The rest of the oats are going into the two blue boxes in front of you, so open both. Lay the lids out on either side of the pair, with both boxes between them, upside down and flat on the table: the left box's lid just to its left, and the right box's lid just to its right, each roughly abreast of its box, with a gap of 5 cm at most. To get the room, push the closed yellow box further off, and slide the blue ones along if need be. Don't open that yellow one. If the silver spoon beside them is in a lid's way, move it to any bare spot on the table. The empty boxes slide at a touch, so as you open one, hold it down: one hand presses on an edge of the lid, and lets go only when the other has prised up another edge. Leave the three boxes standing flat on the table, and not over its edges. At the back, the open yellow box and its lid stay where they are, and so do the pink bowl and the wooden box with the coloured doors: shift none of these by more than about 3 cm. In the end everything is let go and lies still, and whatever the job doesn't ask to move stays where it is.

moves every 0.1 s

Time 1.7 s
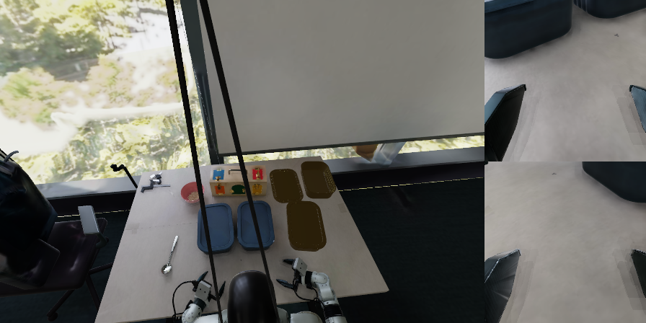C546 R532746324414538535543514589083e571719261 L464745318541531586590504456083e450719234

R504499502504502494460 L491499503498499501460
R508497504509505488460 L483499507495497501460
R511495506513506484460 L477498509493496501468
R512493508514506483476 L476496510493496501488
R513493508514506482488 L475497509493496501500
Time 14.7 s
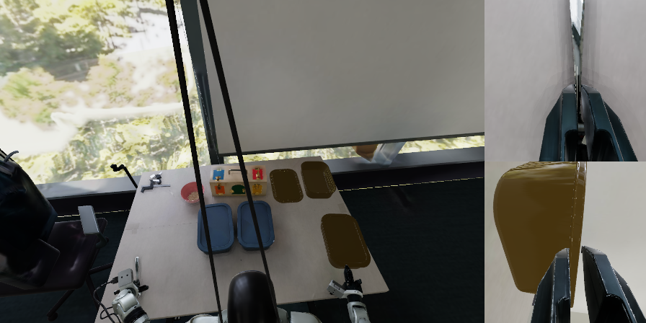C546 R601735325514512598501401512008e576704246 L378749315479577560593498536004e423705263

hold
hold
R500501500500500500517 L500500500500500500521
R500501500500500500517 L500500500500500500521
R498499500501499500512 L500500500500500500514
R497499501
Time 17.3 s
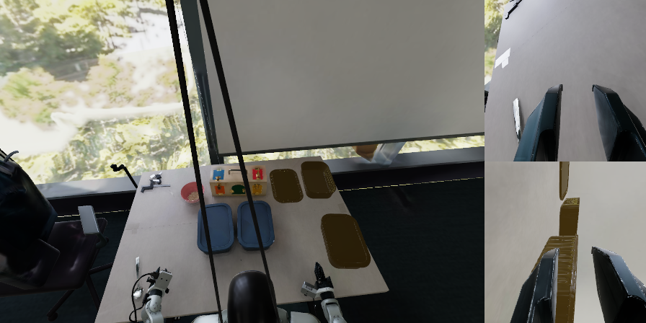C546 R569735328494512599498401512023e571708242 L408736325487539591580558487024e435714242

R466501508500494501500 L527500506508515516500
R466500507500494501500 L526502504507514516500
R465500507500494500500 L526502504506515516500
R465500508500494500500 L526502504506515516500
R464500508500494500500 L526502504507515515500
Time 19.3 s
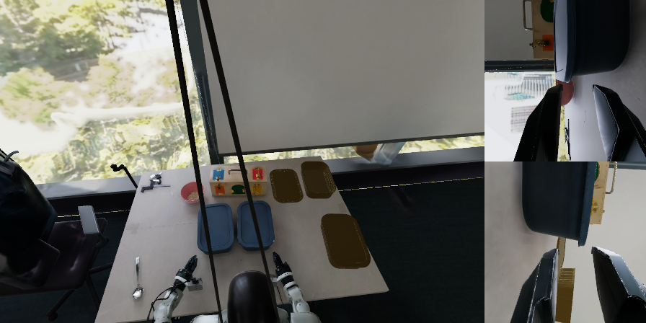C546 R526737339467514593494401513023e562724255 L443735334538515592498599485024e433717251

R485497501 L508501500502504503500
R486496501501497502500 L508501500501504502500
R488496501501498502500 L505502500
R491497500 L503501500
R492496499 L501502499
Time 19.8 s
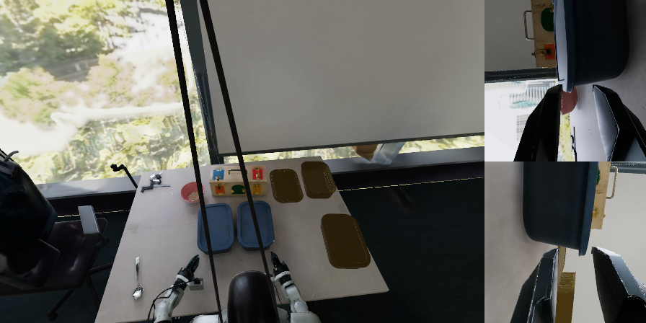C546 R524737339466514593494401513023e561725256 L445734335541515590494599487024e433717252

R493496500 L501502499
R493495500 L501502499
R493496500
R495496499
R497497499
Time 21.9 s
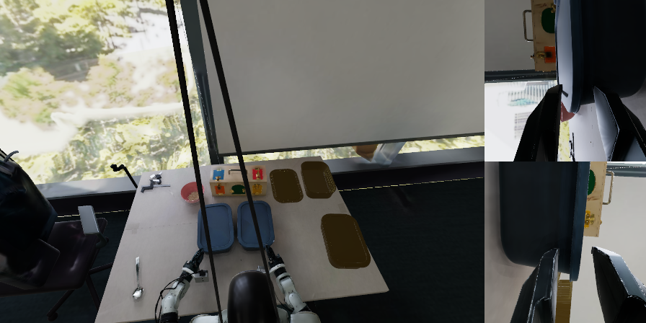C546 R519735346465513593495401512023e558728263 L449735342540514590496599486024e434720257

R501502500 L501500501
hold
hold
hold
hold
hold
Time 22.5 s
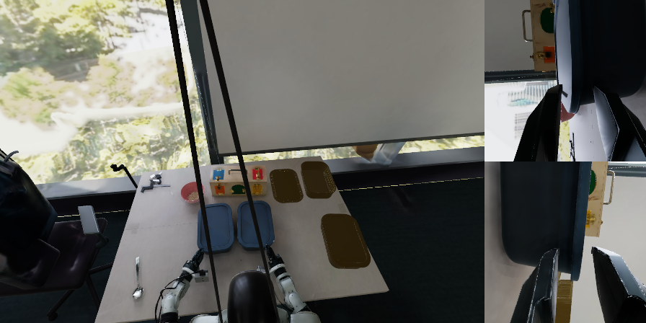C546 R519735346465513593495401512023e558728263 L449735342540514590496599486024e434720257

hold
hold
R500500500500500500477 L500499501501500500476
R500500500500500500477 L500499501501500500476
R501502500500500500490 L500501500500499500490
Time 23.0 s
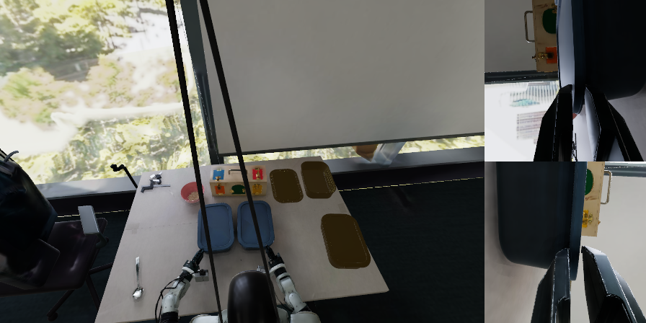C546 R519734346465511593496401511008e558728263 L449734342540513590495599487009e434720258

R501503500499500500493 L500502499499499500492
R501503500499500500493 L499501499499500500492
R501502500499500499493 L499501500499500500492
R501502500
hold
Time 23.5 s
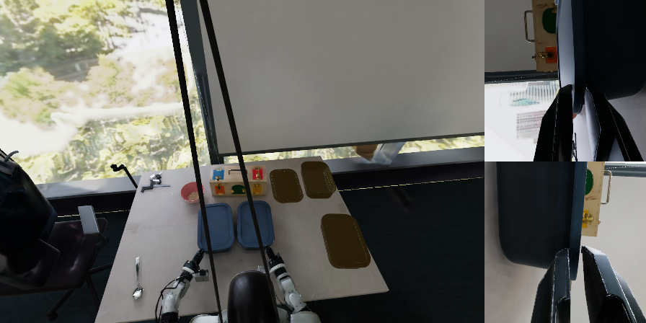C546 R519735346465511593496401511008e558728263 L449734342540514591495599487009e434720257

R502502498499497500493 L496502495
R504502496499494500493 L492502491500501500492
R506502493499489500493 L486502485500502500492
R507502492500486500493 L482502482500503500492
R506502492499485501493 L480501481499503500492
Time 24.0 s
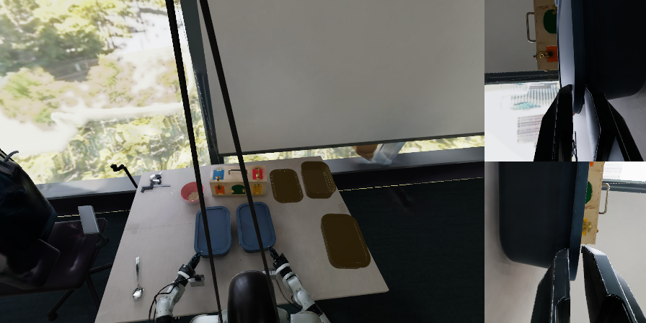C546 R522735345453512588493401509008e565724264 L445734337543513589495599488009e432717255

R504502493499486502493 L482501483499503500492
R503501495499489502493 L486501486
R502501496499491501493 L488501489
R502501496499492501493 L489501490500501501492
R502501497499493500493 L490501492
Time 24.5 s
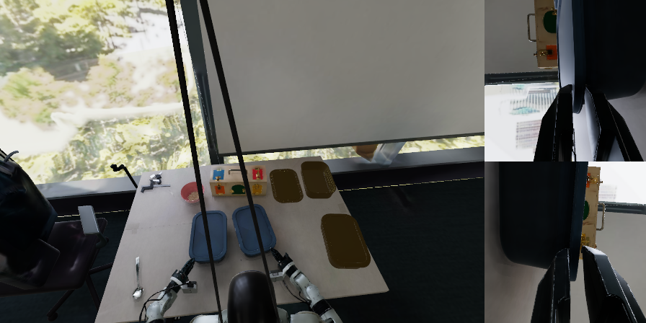C546 R524735343440511580492401508008e570720266 L440734332546513588495599488009e429713253

R502501497499494500493 L491501492
R502501498499495500493 L492501493500501501492
R503501498499495500493 L492501493
R503501497 L494501493
R503501495 L496501494
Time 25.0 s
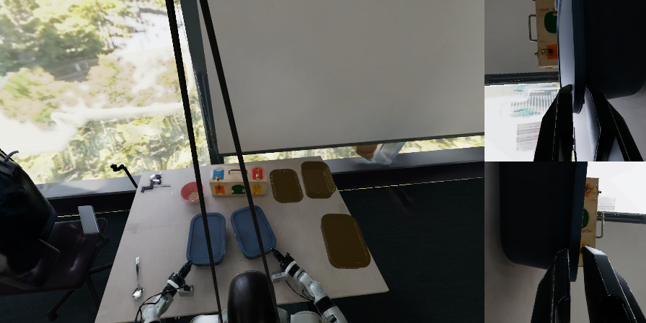C546 R524735342435511575492401508008e572718268 L438734329547513587495599488009e429712253

R502501496 L498501496
R502501498 L499501498
R501501499 L499501498
R501501499 L499501498
R501501499 L499501498
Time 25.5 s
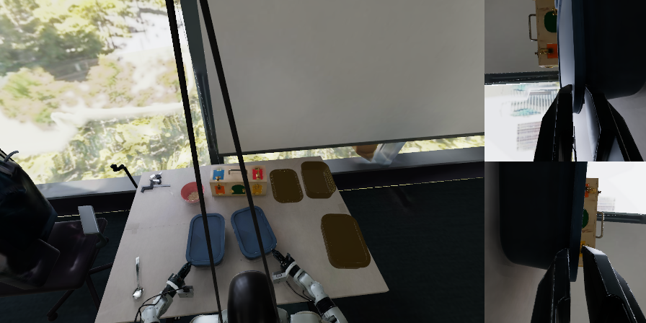C546 R524735342435511575492401508008e573717267 L437734329547513587495599488009e429712252

R501501499
R501501499
hold
hold
R501501499500501500517 L500500500499500500516
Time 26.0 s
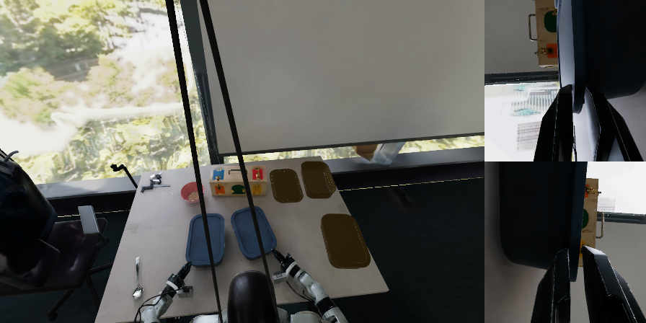C546 R525735342435512575492401509010e573717267 L437734328547513587494599488010e429712252

R501501499500501500517 L500500500499500500516
R500499500501500500512 L500500500500500499512
R498495502 L501496502
R499495502 L501496502
R499495502
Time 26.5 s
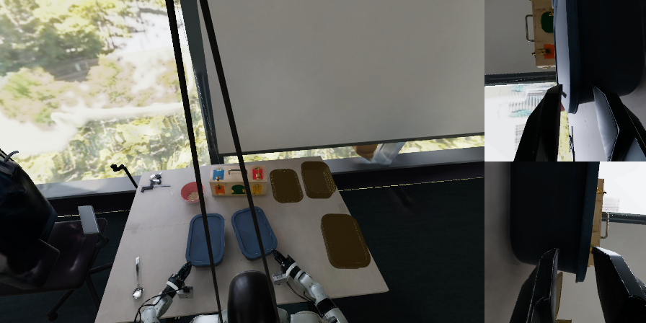C546 R525736341435514575490401510024e573717267 L437735328547515587494599487024e429711251

R499496502
R501497499 L495498492
R504498495 L491498484499499499500
R506500493 L495491483494497495500
R506498493 L503483489491495492500
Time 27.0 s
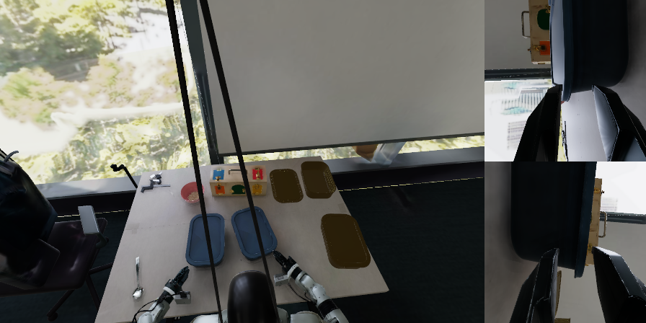C546 R526736340435513575491401509024e573716265 L436735323545518587498598481024e428709248

R505497493500501501500 L512475498490493488500
R504498493500502501500 L516474504488492487500
R502497495500504501500 L521478512487491485500
R501497497501505501500 L525482517486491485500
R499497497501506500500 L528488523485491485500
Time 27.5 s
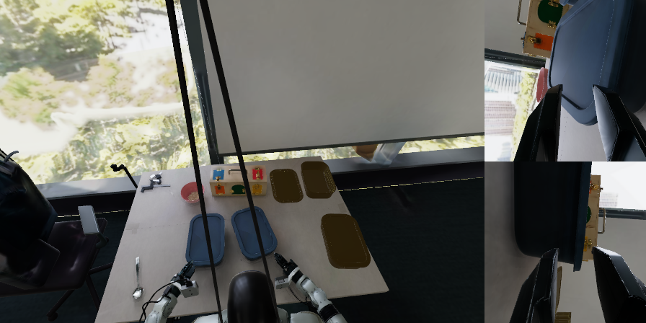C546 R527736337438512577492401510024e573716262 L444726327539526588521591464024e428704244

R498499497500507500500 L530494524484491485500
R497498498500508500500 L531496525483491485500
R496498498500508500500 L531499523482491485500
R494499498500507499500 L530501522481491486500
R493500497500507499500 L529504521480491486500
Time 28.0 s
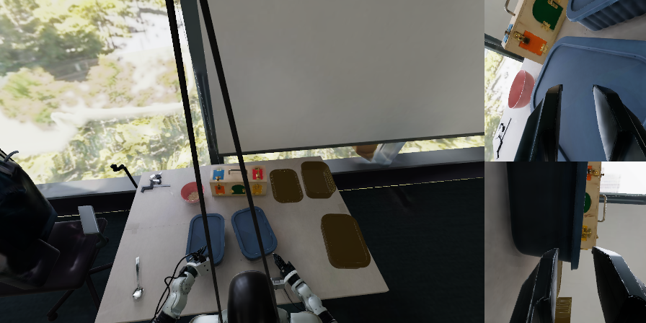C546 R526735336447512584494401510024e570719257 L457721340535536586545574451024e426708258

R494500496500507499500 L529505521480491487500
R494500496500507500500 L529507520480491487500
R495500497500505500500 L518511510485494492500
R495500497499504500500 L515513512486494494500
R494501496499505500500 L518508521488493493500
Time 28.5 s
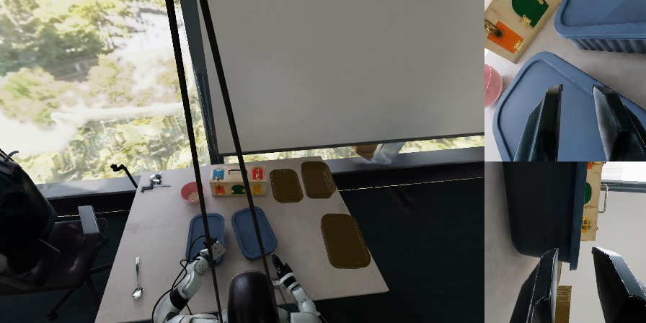C546 R524735336455512589494401511024e566721255 L469721349535548580562553442024e430712279

R494501496499504500500 L518502523491494494500
R494500496500504500500 L515510522489494495500
R495500496500504500500 L516509526490494495500
R494500496499504500500 L519506529491494494500
R495500496 L510505520494495497500
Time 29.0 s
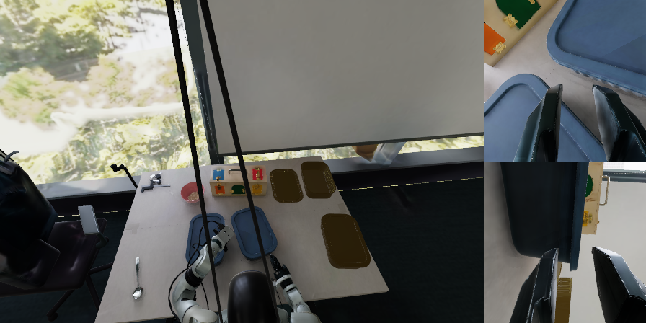C546 R523735335462512592495401511024e562723253 L478724359535556575571536440024e440714295

R495500496499502500500 L508504517496496498500
R495500496500502501500 L509501517498497498500
R495500496 L511498519499497497500
R495500496500501501500 L508497517499497498500
R495500497 L507496515
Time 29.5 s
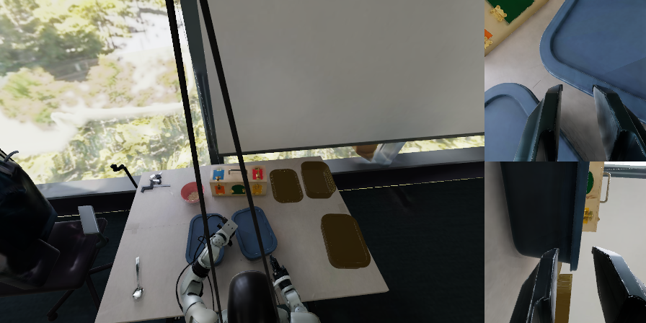C546 R522735335465512593495401511024e560724252 L481726365535560572575528440024e446713301

R496500497499501501500 L505495513501499500500
R496500497 L505495511501499500500
R496500497499501501500 L506494511501499499500
R496500497 L508493511
R497500498 L507493511502499499500
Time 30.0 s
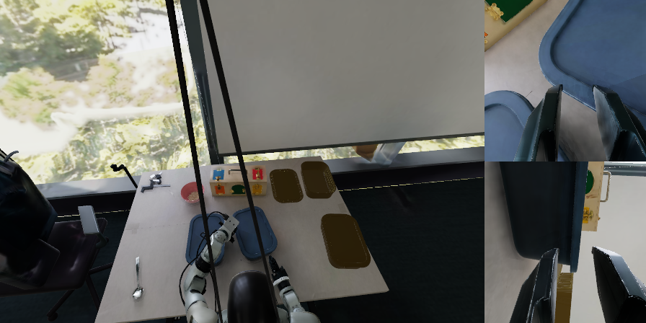C546 R521735334466513593496401512024e559725251 L483728369535561571577524441024e448712303

L505492508
L503492506503500500500e500494504
L502490505504500501500e498494503
L505491503503501500500
L506492503503501500500
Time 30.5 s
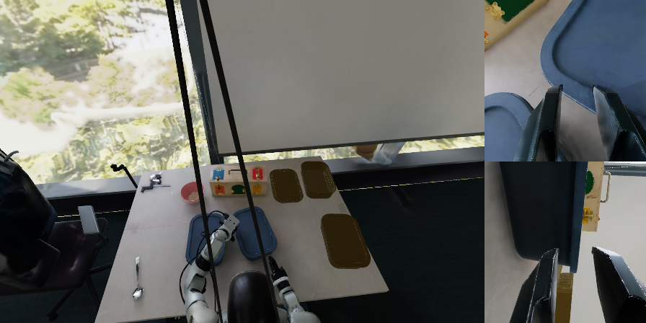C546 R521735334466513593496401512024e559725251 L483728370534561571578524442024e448711304

L504491503503501500500
L502493503
L501495502
L500497501
hold
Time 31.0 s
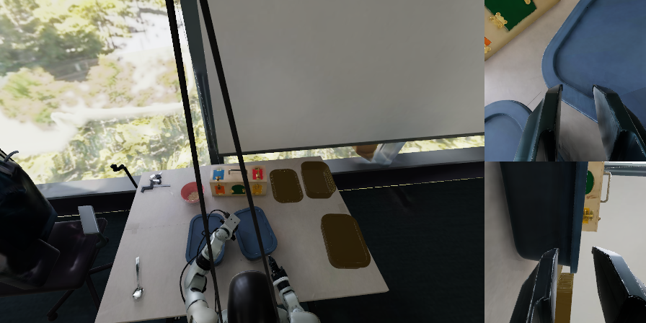C546 R521735334466513593496401512024e559725251 L484726370535560572577525442024e449711304

hold
hold
R501499502500501499500 L501505500501500501476
R502497505 L502511499501501501476
R501497504 L503510499501501500490
R500497505 L502509500
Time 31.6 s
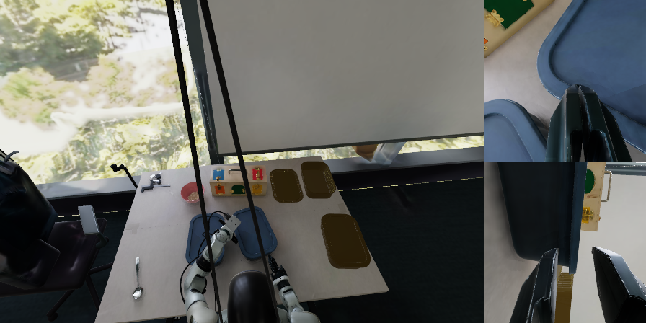C546 R521734335466514593495401513024e559725252 L485728370535559573577527441000e449712303

R500499505 L501509500
R500499505 L500509500
R501501504 L500509500
R500500505 L500510500
R500500504 L500508500
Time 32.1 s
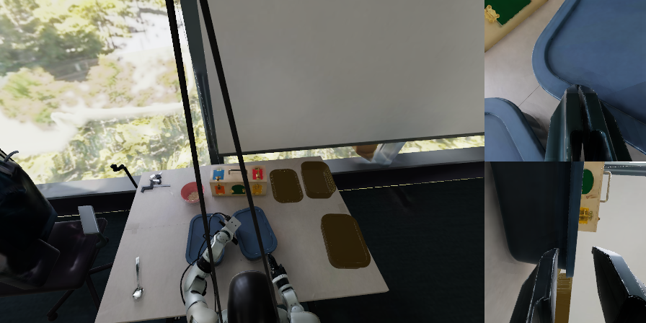C546 R521734336466513593495401512024e558726253 L485731370535559573577527441000e449713302

R500500504 L502507499
R500501505 L503508498
R500500505 L502507498
R501501503 L501505499
R501501502 L500505498
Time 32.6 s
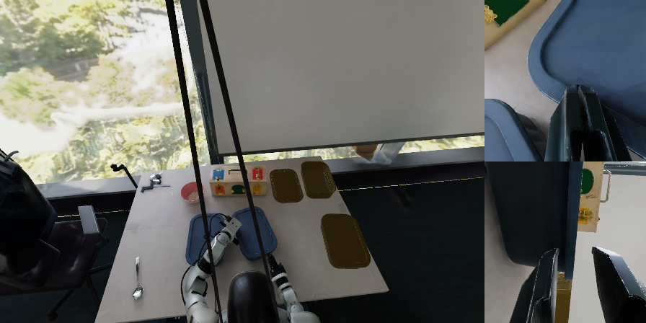C546 R520734337467513593495401512024e558726254 L485732370535558573577527442000e449714302

L500505498
L500505498
L500505498
L500505498
L499505498
L499505498
